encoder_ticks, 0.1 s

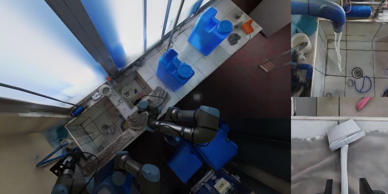R joints -55 -69 -140 -61 91 33, 310 -246 115, 0 0 -100, 3 -100 0, 35. L joints -45 -54 -111 -85 73 41, 370 376 426, 47 2 -88, 2 -100 -1, 88. Camera 216 -193 1378, 14 -12 -98, -67 -75 0
1420,1259,453,1353,3088,2420,35,1535,1437,790,1083,2880,2510,88

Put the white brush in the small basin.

1417,1239,436,1390,3088,2417,35,1535,1437,790,1083,2880,2510,88
